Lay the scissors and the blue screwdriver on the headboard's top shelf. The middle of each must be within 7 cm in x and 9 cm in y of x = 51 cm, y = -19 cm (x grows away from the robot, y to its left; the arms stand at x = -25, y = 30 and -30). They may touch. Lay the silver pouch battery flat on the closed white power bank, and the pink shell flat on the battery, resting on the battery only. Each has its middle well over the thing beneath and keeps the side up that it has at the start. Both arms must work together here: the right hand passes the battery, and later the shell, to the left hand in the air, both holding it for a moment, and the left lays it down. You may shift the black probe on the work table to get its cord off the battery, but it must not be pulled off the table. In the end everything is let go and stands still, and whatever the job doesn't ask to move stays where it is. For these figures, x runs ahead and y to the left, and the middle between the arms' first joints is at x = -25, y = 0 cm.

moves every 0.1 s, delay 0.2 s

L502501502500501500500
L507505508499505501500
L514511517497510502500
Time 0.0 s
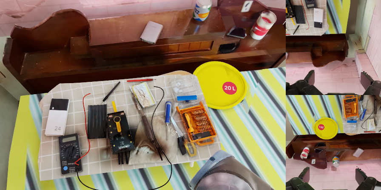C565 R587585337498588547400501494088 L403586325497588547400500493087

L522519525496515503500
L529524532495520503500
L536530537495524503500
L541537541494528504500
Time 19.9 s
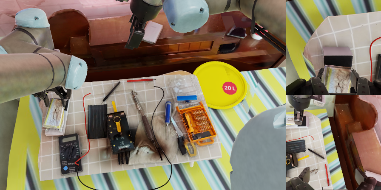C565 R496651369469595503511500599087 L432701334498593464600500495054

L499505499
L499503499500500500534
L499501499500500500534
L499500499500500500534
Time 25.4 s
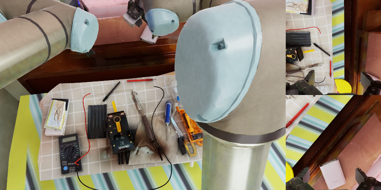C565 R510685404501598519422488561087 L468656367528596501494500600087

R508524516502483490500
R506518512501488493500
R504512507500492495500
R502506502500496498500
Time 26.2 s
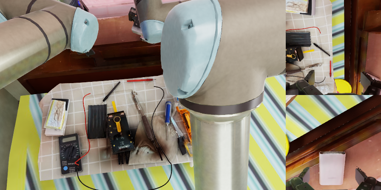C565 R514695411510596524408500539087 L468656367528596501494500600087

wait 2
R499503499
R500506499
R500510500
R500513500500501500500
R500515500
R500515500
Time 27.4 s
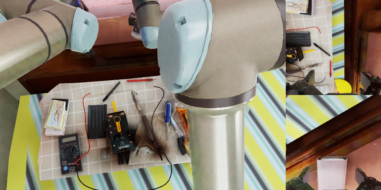C565 R514704411510597524408500539087 L468656367528596501494500600087

R501510500
R501508500
R501506500
R500504500
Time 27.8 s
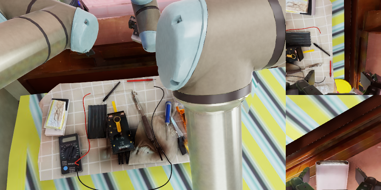C565 R514707411510597524408500539087 L468656367528596501494500600087

R500502500500501500460
R501501500500501500460
R501500500500500500460
R500500501500500499460
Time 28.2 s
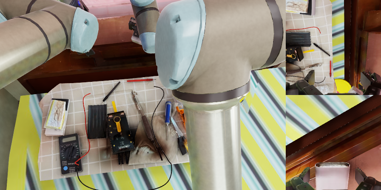C565 R514708411510597524408500540071 L468656367528596501494500600087

R500500500500500500460
R501500500500500500460
R500495499500499500460
R500489499
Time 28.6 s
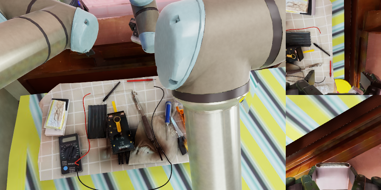C565 R514708411510597524408499540065 L468656367528596501494500600087

R498481498500496500490
R496476496500492500490
R493476492500486500490
R492478489500483500490
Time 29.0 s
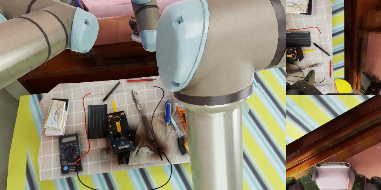C565 R513703410509597524406500535065 L468656367528596501494500600087

R490482487500479500490
R489484487500478500490
R489485487501477500490
R489485486501477500490
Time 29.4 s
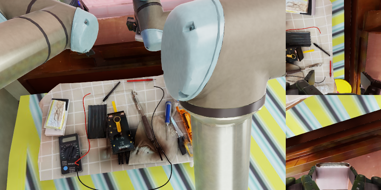C565 R509696405502597525400500508065 L468656367528596501494500600087

R489485486501477500490
R489486486500477500490
R489486486500477500490
R489486486500478500490
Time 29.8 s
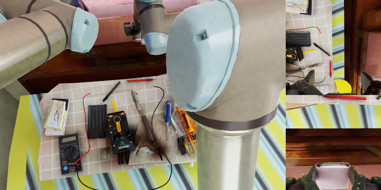C565 R505691399494597525402500479065 L468656367528596501494500600087

R490485486500478500490
R490485486500478500490
R490486486500477500490
R490486486501477500490
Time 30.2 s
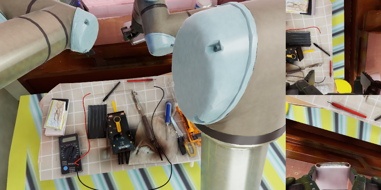C565 R501687394488597522412500452065 L468656367528596501494500600087

R490486486501477500490
R490486485500477500490
R489486485500478500490
R489486485500478500490
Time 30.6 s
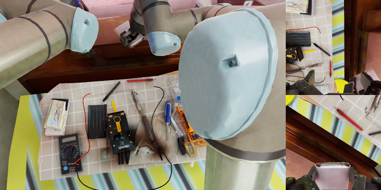C565 R498683390482597519427500431065 L468656367528596501494500600087

R489485486501477500490
R489486485500477500490
R489485486501477500490
R489485486500477500490
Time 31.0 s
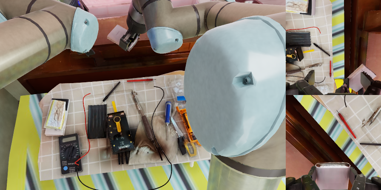C565 R494678383477597512453500412065 L468656367528596501494500600087

R489485487501477500490
R489485486500477500490
R489485486501478500490
R489485486500478500490
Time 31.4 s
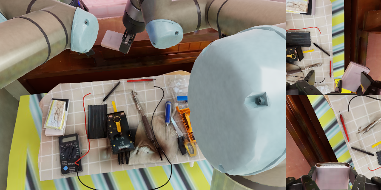C565 R490673378475597505480500402065 L468656367528596501494500600087

R488484485501481500490
R488483484500484500490
R488483484501490500490
R488485485500494500490
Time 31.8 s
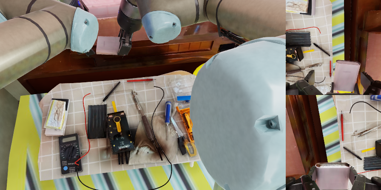C565 R487669373474597499501500400065 L468656367528596501494500600087

R491488489
R494492492
R497494497
R498497498
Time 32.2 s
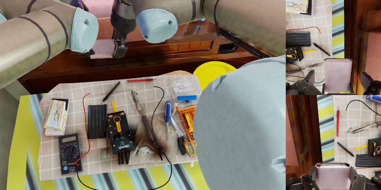C565 R484665368474597498506499400065 L468656367528596501494500600087

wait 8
R500497500
R500494500
R499487500
R499482501
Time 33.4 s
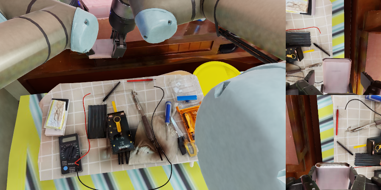C565 R483663368474597498507499400065 L468656367528596501494500600087

R499481501
R499483501
R499487501
R500491501
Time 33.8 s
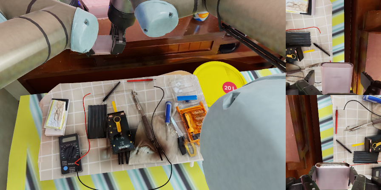C565 R483657368474597498507500400065 L468656367528596501494500600087

R500496501
R500498501
hold
hold
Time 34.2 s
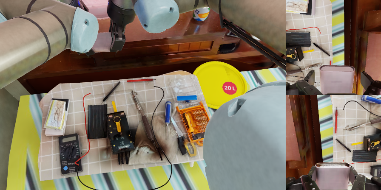C565 R483655368474597498507500400065 L468656367528596501494500600087

L500500500500500500460
L500499500500500500460
L499499500500500500460
L500499500500500500460
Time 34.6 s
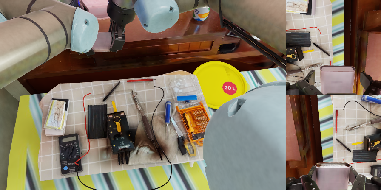C565 R483655368474597498507500400065 L468656367528596501494501600068

L500500501501500500460
L500500501501500500460
L500500501500500500460
hold
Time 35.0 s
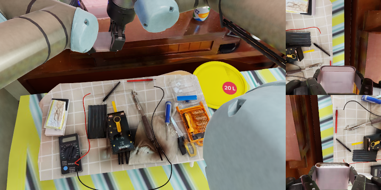C565 R483655368474597498507500400065 L468656367528596502494500600066

hold
hold
hold
R500500500500500500523
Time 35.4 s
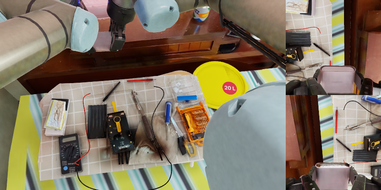C565 R483655368474597498506500400065 L468656367528596501494500600066

R500500500500500500523
R500500500500500500523
R500500500500500500517
R506494500
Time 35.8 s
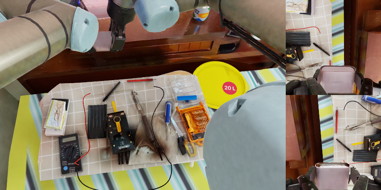C565 R483655368474597498506500400086 L468656367528596501494500600066

R511488500
R524475502500500500493
R531468502500500501493
R530469503501500501488
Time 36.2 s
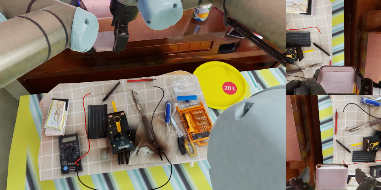C565 R488650368475597498507499400084 L468656367528596501494501600066

R521478502501500500494
R510490501500500500495
R504496501
hold
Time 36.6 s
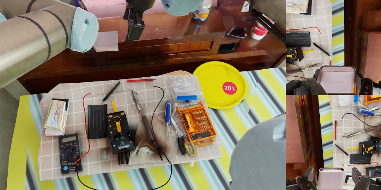C565 R495643369474597498507500400075 L468656367528596501494501600066

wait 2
L499500499
L498502498501502500490
L495506496502506501490
L493509495502510502490
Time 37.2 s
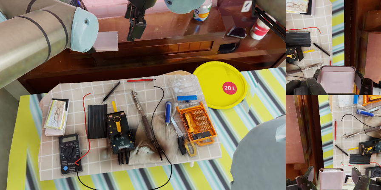C565 R495643369474596498507500400075 L467657366528596501495500600066

L490511493502513503490
L488514491502516503490
L486517488503519503490
L485519487503521503490
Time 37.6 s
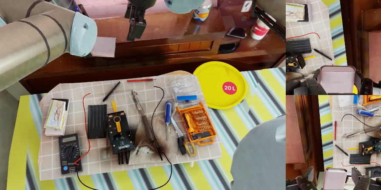C565 R495643369474596498507500400075 L464661364524597499513497599066

L484521485502523504490
L482521485502524504490
L480523483502526504490
L479523482502527503490
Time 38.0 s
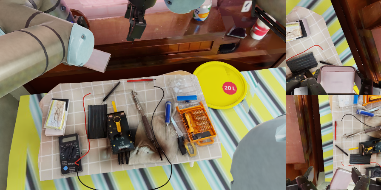C565 R495643369474596498507500400075 L457669358519598496541496591066

L479523481501529503490
L479522480500529503490
L479522479500529503490
L479521478499529502490
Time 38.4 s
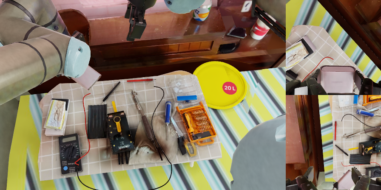C565 R495643369474596498507500400075 L451676352514599492568497573066

L479520479499529501490
L479519479498528501490
L480518479498526501490
L482516480498525501490
